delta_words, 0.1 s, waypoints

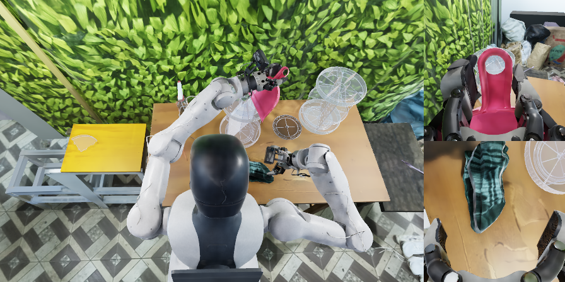R 255 1031 421, -59 76 27, 24 -15 96, 120. L 265 709 651, 95 -9 29, 29 0 -96, 41. Camera 1208, -1 89 46, 100 1 0

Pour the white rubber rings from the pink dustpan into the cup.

R right 0 tipaway 0 open 1 L left 4 up 1 near 8 tipaway 3 cw 1 tipright 1 close 41
